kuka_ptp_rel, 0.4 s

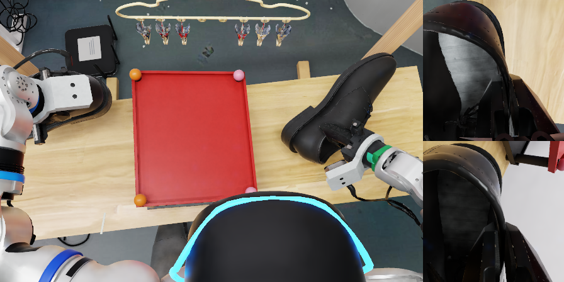R joints -6 -56 10 4 -55 -36 8, 266 -186 106, 60 56 -57, 35 46 82, 6. L joints -56 78 -39 19 0 14 -82, 290 296 177, 11 -13 -99, -98 -19 -8, 4. Camera 96 43 794, 22 -1 -98, -3 -100 0

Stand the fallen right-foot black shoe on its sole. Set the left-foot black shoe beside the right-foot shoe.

R: PTP_REL {A1 -16.58, A2 -5.91, A3 8.42, A4 13.57, A5 -3.34, A6 -18.92, A7 -0.21}
R: GRIP(0.0)
L: PTP_REL {A1 -9.23, A2 5.94, A3 -3.80, A4 -13.29, A5 -4.68, A6 9.25, A7 -1.10}
L: GRIP(0.0)
